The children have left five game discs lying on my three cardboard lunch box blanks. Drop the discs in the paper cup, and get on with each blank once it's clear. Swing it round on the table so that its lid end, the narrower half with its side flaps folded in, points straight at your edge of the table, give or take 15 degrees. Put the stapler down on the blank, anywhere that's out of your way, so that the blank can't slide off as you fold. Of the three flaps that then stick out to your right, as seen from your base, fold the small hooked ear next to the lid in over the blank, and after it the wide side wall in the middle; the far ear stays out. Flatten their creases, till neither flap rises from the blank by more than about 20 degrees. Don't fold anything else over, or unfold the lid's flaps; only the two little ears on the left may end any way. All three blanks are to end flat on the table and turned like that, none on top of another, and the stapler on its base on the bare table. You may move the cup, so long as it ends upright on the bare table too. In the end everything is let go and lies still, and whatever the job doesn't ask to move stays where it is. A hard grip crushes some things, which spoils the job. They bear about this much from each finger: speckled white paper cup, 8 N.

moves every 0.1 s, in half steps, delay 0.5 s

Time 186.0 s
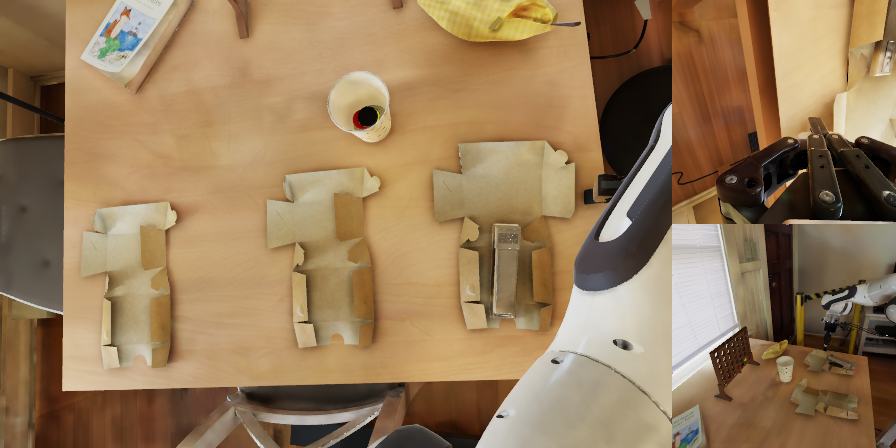C574 R540710287445583504417445503001e499613204

R503508503496502496499
R501506501
R501506501
hold
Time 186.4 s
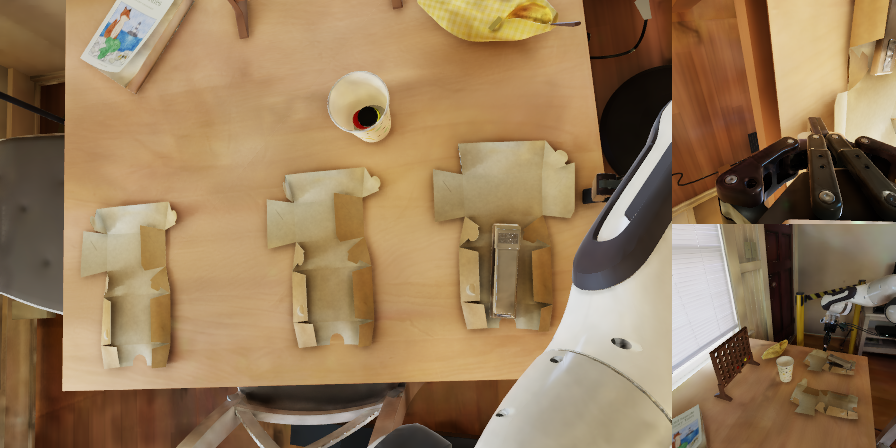C574 R540710288445583504417445504001e499614204

hold
R496502502
R489502500
R480502501
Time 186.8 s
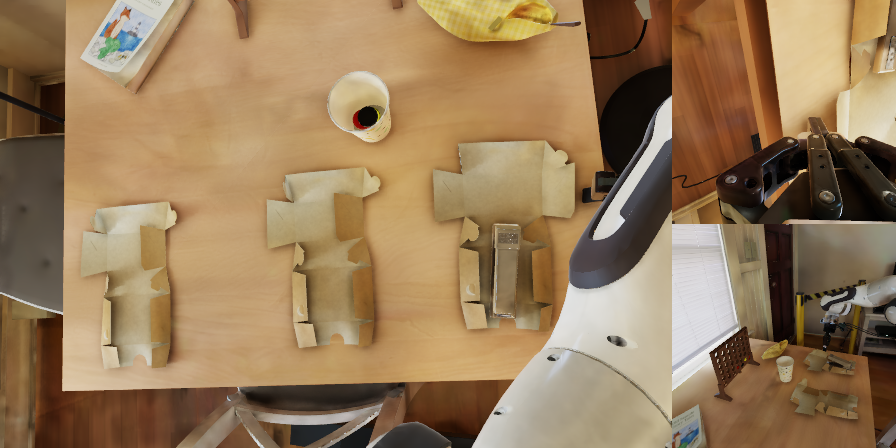C574 R540711288446584503416446506001e499614204

R474504498
R469502495
R464502491
R460492490
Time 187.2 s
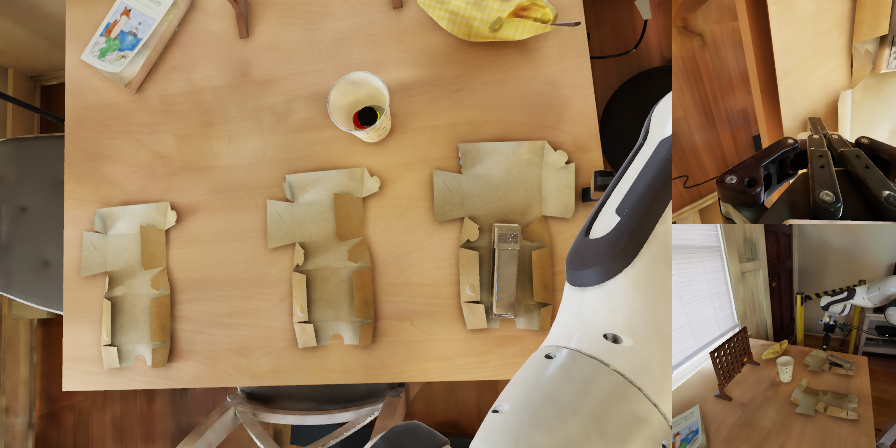C574 R540711289447585503416447506001e499615204

R457482487
R454474487500500500500
R453466486
R451464484500500494499
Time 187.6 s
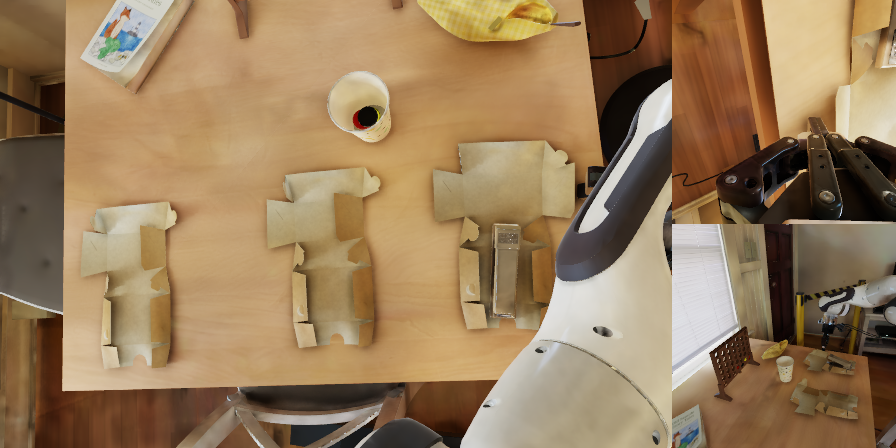C574 R538712290448585503415448505001e497613205

R450464480500500492499
R448472476500500489499
R447478472498500487499
R448484467497500489499
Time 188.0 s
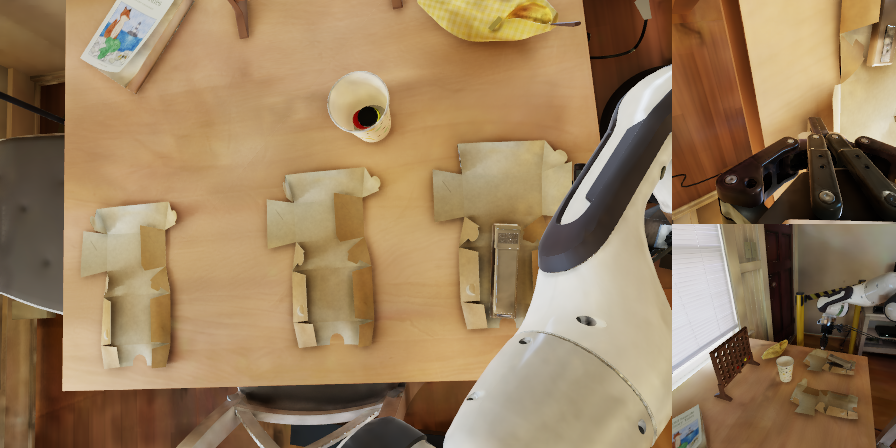C574 R533711291449586502414448505001e494608207

R450490466497500489499
R454498467497502492499
R458504466497502492499
R468512467
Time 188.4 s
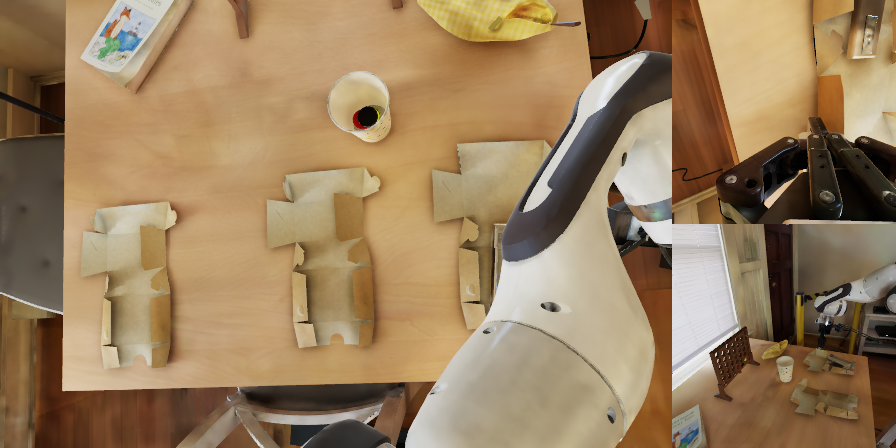C574 R527708293453588503412453505001e488600208

R476516467
R484520468
R481530468
R482528469
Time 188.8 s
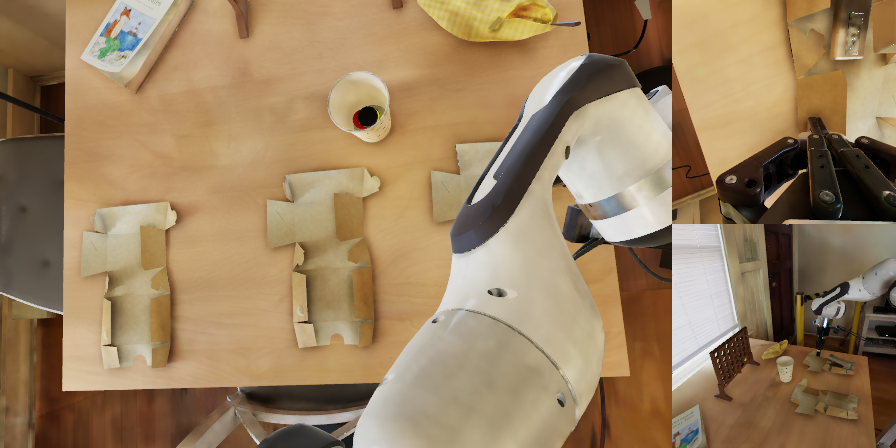C574 R521710294458591502409458505001e483594209

R482528469
R482528469
R482528469
R482528469
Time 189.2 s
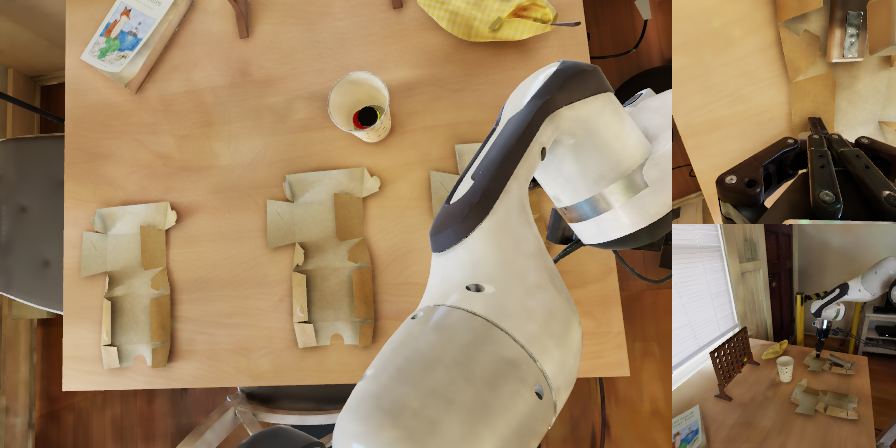C574 R520711293460592503408460505001e481592209

R482528469
R484498468495502490499
R485470466495502479499
R479440458495500465532
R475412451495500456532
R461402427496502455540
R449402405496502458540
R449432394498504470534
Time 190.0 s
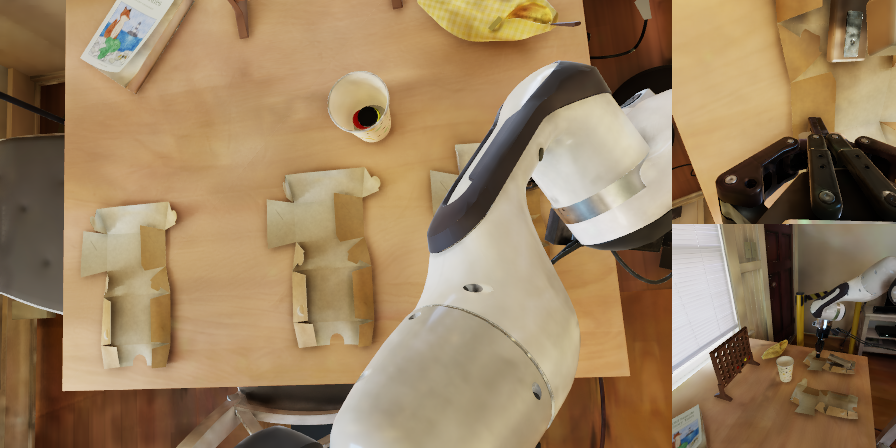C574 R520711293462593503408462505001e479590209

R455460394497504483525
R466480405497504492516
R479490417497502494507
R485492431
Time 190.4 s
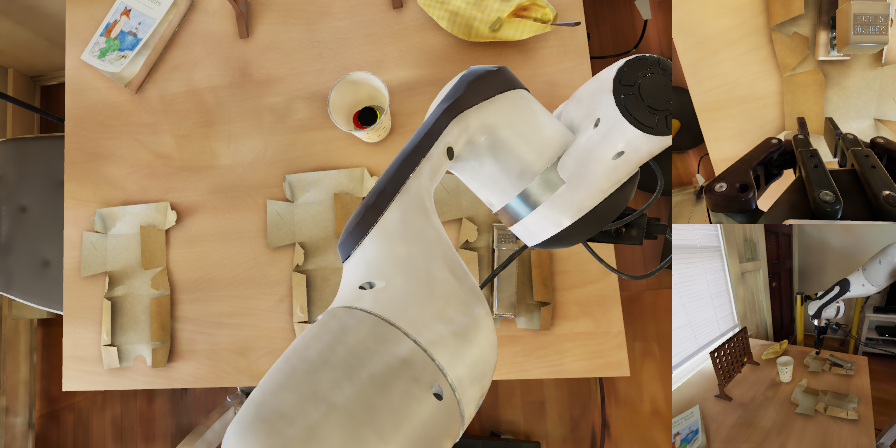C574 R518700292488599501401488505031e467578206

R484490441500502497500
R484488447
R483488448500502497500
R485488452
